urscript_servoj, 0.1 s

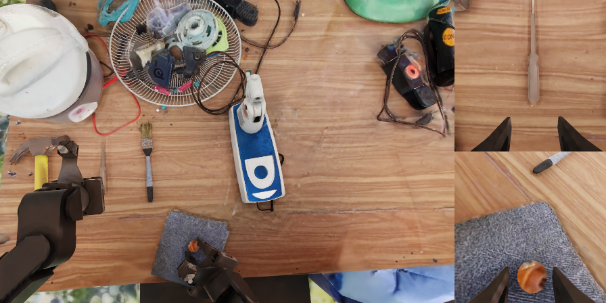R joints 5 11 62 -107 13 -14 48, 228 88 25, 61 48 -63, 72 -66 20, 39. L joints 23 -52 -47 113 51 49 -74, 363 302 79, 26 2 -97, 4 -100 -1, 41. Camera 298 54 716, 22 -7 -97, -5 -100 6
servoj([0.0932, 0.1834, 1.0786, -1.8598, 0.2218, -0.2521, 0.8410]) # right
rq_move(156) # right
servoj([0.3963, -0.8996, -0.8278, 1.9804, 0.8897, 0.8517, -1.2902]) # left
rq_move(150) # left

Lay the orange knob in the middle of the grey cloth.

servoj([0.1110, 0.2031, 1.0857, -1.9395, 0.2465, -0.2476, 0.8953]) # right
rq_move(154) # right
rq_move(149) # left
